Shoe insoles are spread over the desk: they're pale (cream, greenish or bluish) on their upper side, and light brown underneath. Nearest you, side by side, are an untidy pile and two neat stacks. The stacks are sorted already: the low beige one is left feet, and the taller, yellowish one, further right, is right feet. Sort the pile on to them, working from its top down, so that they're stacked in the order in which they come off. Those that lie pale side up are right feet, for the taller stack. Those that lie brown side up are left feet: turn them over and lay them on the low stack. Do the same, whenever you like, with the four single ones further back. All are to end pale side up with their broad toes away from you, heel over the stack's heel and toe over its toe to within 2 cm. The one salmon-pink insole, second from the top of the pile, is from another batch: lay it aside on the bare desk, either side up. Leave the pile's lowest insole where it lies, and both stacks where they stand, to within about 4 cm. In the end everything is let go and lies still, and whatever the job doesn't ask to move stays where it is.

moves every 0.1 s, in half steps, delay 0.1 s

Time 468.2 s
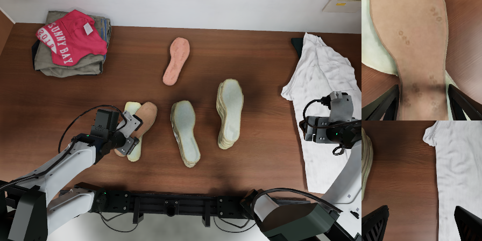C572 R599652297501589545600501498080 L454699300526591531579499439059

L500498504502500501490
L501498503502500501490
L501498503502500501495
L498498503502500501495
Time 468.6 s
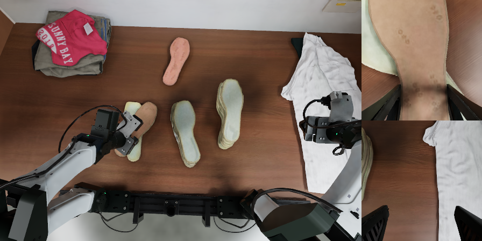C572 R599652297501589545600501498080 L454699300526592531579498439055

L498498503502498501495
L498498503502500501505
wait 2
R499486509503498499500 L503488509506500499500
R500472519506496499500 L505476518508500498500
R460470522501494517500 L508448529514500497500
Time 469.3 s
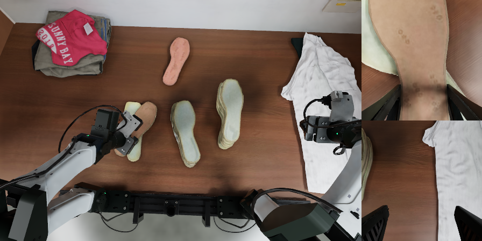C572 R600651298501589546600500498080 L454699300525591532579499439055

R413480520497492538500 L509422537518500495500
R362498518494492565500 L513390546522500492500
R334508517495496582500 L513372546519500493500
R315510516494500594500 L517362544509496489500
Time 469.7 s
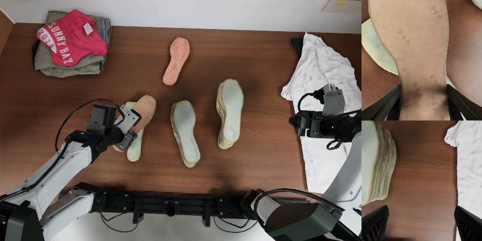C572 R586649299482589542598519502080 L454689304525590536580502439055

R304514512491502602500 L520356546501494484500
R295514501485502607500 L540360538484486466500
R291508491484504609500 L560372529467480448500
R302504486484508606510 L578404505450472430500
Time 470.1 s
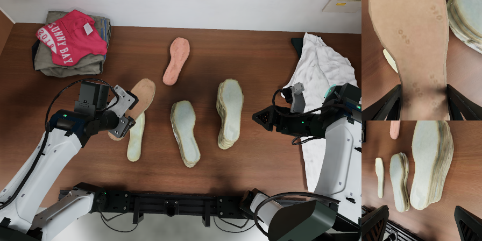C572 R554653302439570536576565503080 L458665310532590531582491443055

R311504475478510607510 L590424487442466417500
R339514484463512605509 L602456468437462409500
R363528488445512603505 L606478461432460406500
R395522501439510591500 L612502467434460403500
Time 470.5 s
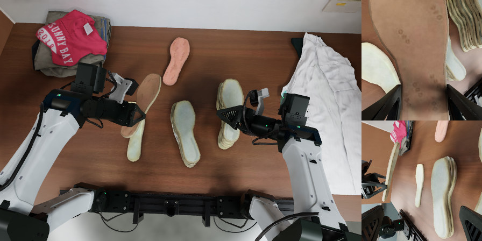C572 R531656307418539542547587511093 L469659309556580519580453462055

R414516511438508581500 L611522465432462403500
R437494512448506569500 L606514480434464407500
R457482508455506559500 L599504490433468412500
R478486500457506541500 L584488507441472419500
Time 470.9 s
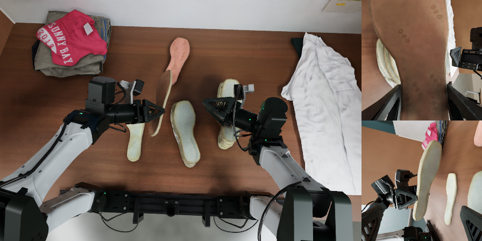C572 R519650313410508542515598515094 L486661313584547526552417482055

R493498500461508527500 L568490508441478429500
R499508497473508516500 L547484512450482441500
R499516494480506509500 L533478515458484451500
R497524493483504504500 L515472517471484464500
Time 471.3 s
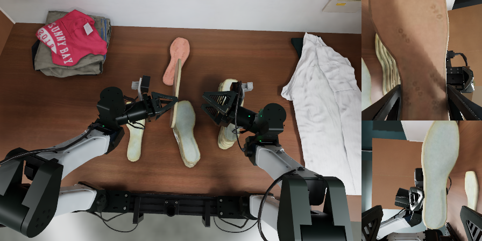C572 R517645314410500543502600504094 L497654318594513533516402492055

R498524492487502501500 L505470518481486471500
R498524492490502501500 L501486510485490483500
R498522492490502501500 L500504504484494492500
R497518493493502500500 L501514498487498499500
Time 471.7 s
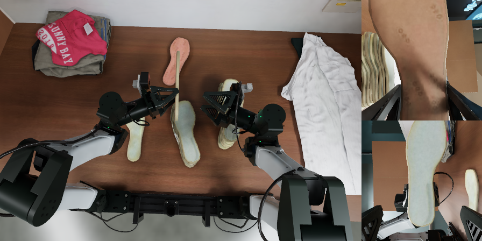C572 R517647314410500544500600500094 L498647321592500539501400498055

R498512496 L502512497491500499500
R499506497 L503512495493502500500
L503512495493502500500
L502510494
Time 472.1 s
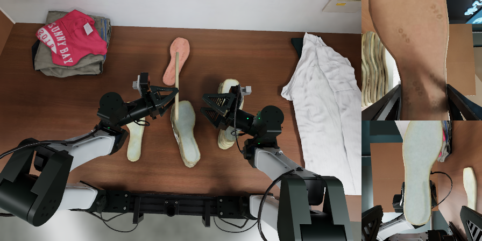C572 R517648314411501545500600498094 L498648321592501540500400501055

L500506496
L501504498
hold
hold
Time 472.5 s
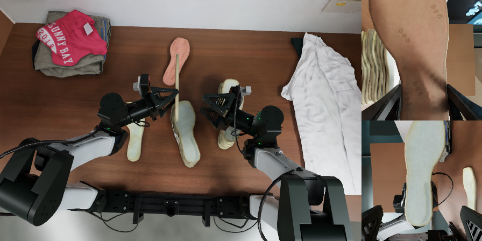C572 R517648313411501545500600498094 L498649321592501540500400502055

hold
hold
R490506493499496502500
R477512488496492502500
R452504478495488504500
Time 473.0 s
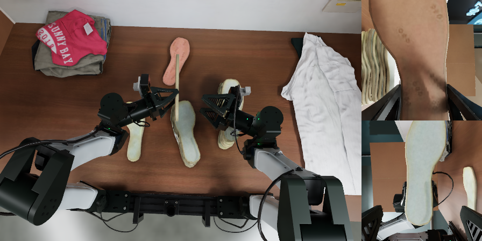C572 R515649312410501543500600498094 L499649321592501540500400502055

R434494474496486507500
R429486485496492509500
R432486499491500511500
R448496518486510507500
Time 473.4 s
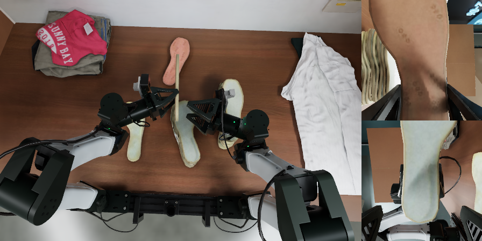C572 R502648307406499534498600497094 L499649321592501540500400502055

R462498530490516505500
R481494537495520504500
R491488540498520503500
R499482535501516503500
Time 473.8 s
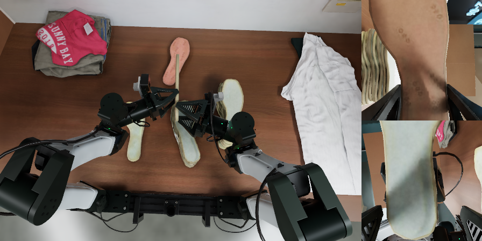C572 R497650308408501539497600491094 L499649321592501540500400502055

R500482529503510502500
R499478523505506503495
R497476519507504504495
R496476517505502503490
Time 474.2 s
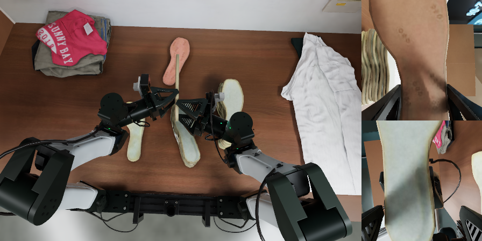C572 R498651310410502543497599490090 L499649321592501540500400502054

R496476517505502503490
R497482512505500503490
R498492506502500501490
R498498503500500500490
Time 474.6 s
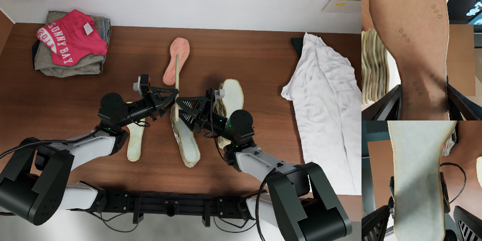C572 R498648312410500544496600492076 L499649321592501540500400503054

R499496502500500500490
R500498500500500500490
R500500500500500500490
R500500500500500500490
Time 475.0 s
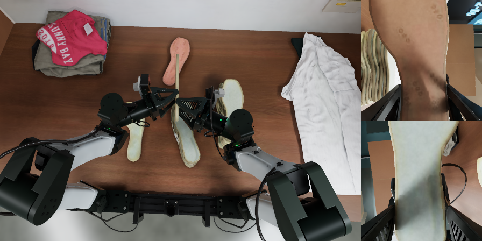C572 R497648312410499544496600492059 L499649321592501540500400503054

R500500500500500500490
R500498500500500500490
R500498500500500500495
R500498500500500500495
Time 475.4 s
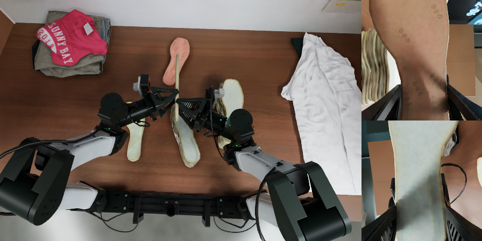C572 R497648312410500544496600492056 L499649321592501540500400503054

R500498500500500500495
R500498500502500501505
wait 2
L500498500502500501526
L497498501502500501526
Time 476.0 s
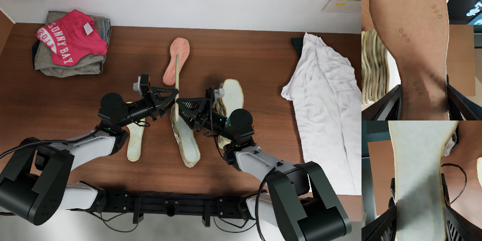C572 R497648312410499544496600492056 L498649321592502540501400503060

L485498505503498499515
R503504499 L476494508503494499500
R508504503 L460486507506494499500
R512504503498502499500 L444476506508494498500
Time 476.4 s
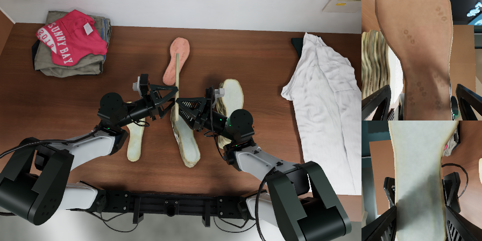C572 R497647312410498544495600493056 L497649322591502541501400503080

R522498500501502498500 L447456494513498501500
R530492498504502498500 L458444477518504505500
R526480489516500494500 L464438474524504515500
R517472473524494489500 L463436481526502526500
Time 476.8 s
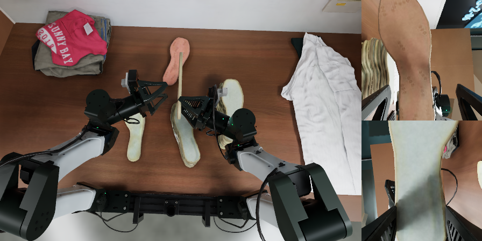C572 R500647313411499546495600493056 L490644322590503543503400500080

R510466466535490480500 L458438487529498540500
R509460463543490473500 L455440492532498549500
R505448463557490463500 L448460485533500564500
R501436465569488456500 L442480484532500576500
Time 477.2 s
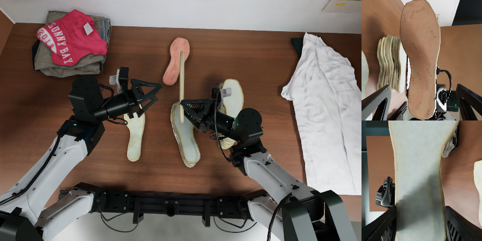C572 R501644309410504543505600501056 L484641318588525541526403505080

R494446461569486445500 L433498475536502588500
R488462456567482434500 L425510473535504597500
R482484450562480423500 L418518473534506603500
R483494456560480418500 L415522473530506608500
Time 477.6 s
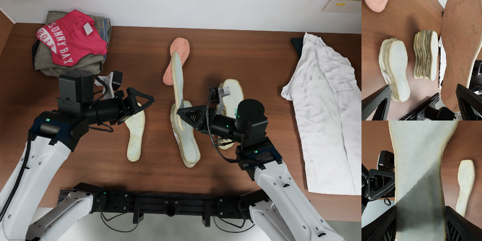C572 R500640301410525536533593518056 L474643309570561538565424502080

R492530457550482411500 L400524478527504610500
R501562458539486403500 L386526481524498611500
R518608464525494395500 L383518493521492597500
R532636476518500388500 L385508502518486583500
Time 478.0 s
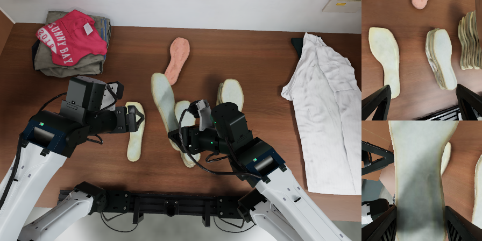C572 R496649287426561527567565536056 L462649301532587537594468492080

R563648495512518389500 L411496509517486559500
R584642509513530392500 L439490510514488538500
R589614521517538418500 L464488508511492519500
R587598520516540439500 L476488504510494511500
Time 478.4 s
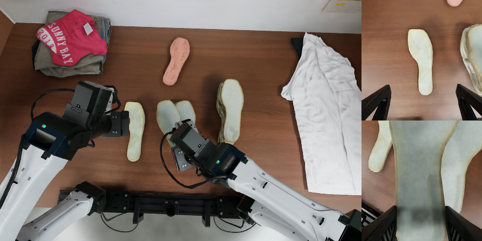C572 R502673282472592528591517537056 L451651301506591542600496495080

R566576519515530467500 L484490502507496507500
R541564514511520483500 L487490501507496504500
R520540510509512494500 L490492501505498503500
R513528506505508496500 L491492499
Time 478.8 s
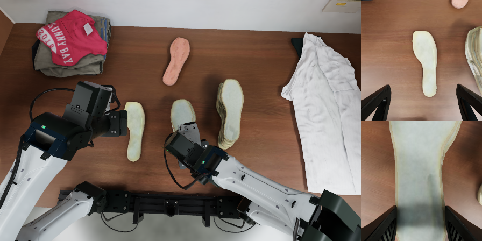C572 R508683286490592538597501525056 L450651302503590544600499496080

R514522500502506497500 L493494500
R519522496499504494500 L494496501
R523522491498504492500
R523520491498502492500
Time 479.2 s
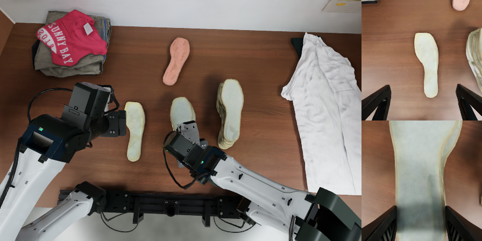C572 R507684287488591540597502523056 L449650302502589545600500496080

R523520491498502492500
R521522490497502493500
R516516494497502493500
R508508498
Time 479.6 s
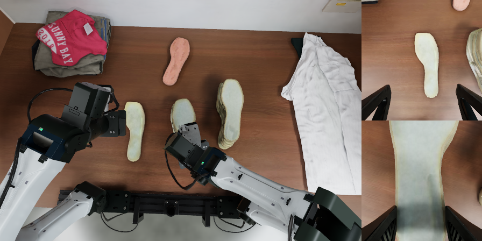C572 R509685286491591540597500523056 L449650302501589545600500496080

R504504500
R503502499
hold
hold
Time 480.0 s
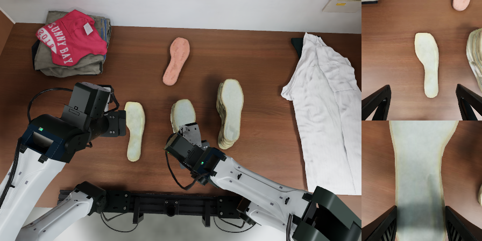C572 R509686286492591540597499522056 L449650302501589545600500496080

R499496502502500501525
R495490504502500504525
R487468508505500508514
R480446513507500512500
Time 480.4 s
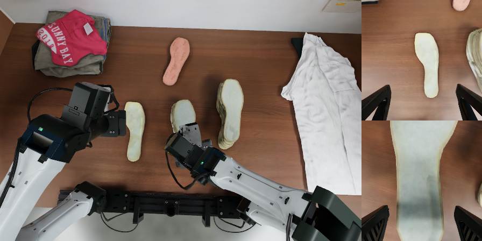C572 R509686286492591540597498522080 L449649302501589545600500496080

R465408506509494515500
R447374501514490523500
R456372479510492518500
R477386461505498510500
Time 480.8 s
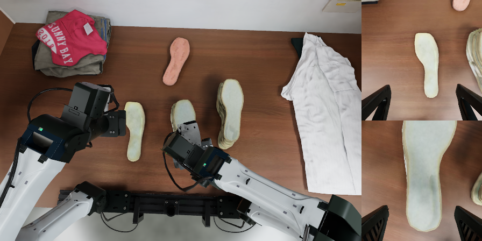C572 R507673284489591541596500526080 L449649302501589546600500496080

R503424466499506502500
R516448482498512499500
R509466497501510503500
R493470503505506508500
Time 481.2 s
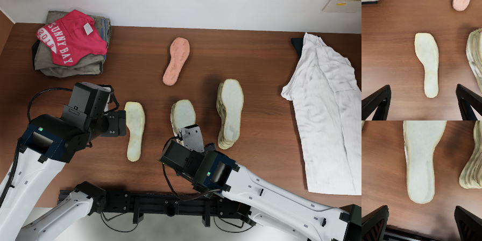C572 R510667278495593537597495524080 L449649302501589546600500496080

R484470506505502510500
R484470506505500510500
R485470505505500510500
R487472506505500510500
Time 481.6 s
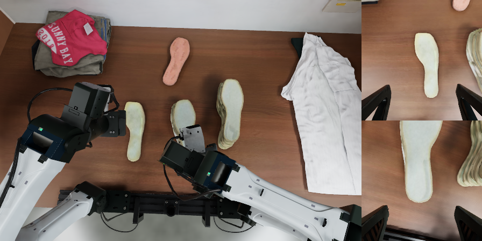C572 R511667278496592538597495522080 L449649302501589546600500496080

R488478504505500508500
R493488503
R497494501
hold
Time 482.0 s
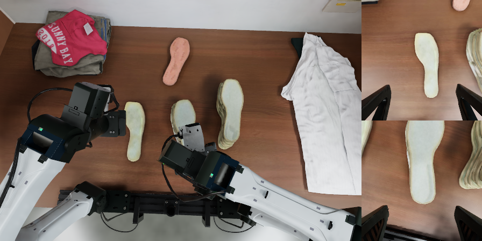C572 R509664279492591540598498522080 L449649302501589546600500496080

hold
hold
hold
hold
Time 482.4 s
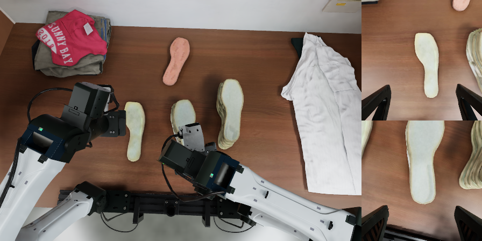C572 R509664279492591540598498522080 L449649302501589546600500496080

hold
hold
hold
hold
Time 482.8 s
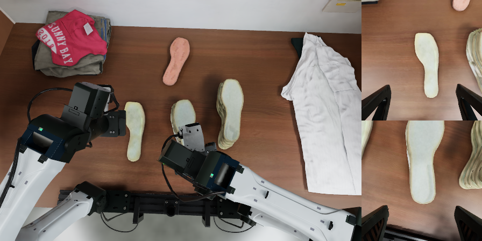C572 R509664279492591540598498522080 L449649302501589546600500496080

hold
hold
hold
hold
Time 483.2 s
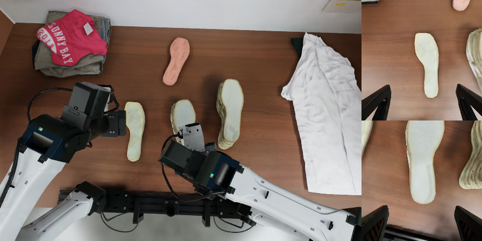C572 R509664279492591540598498522080 L449649302501589546600500496080

done
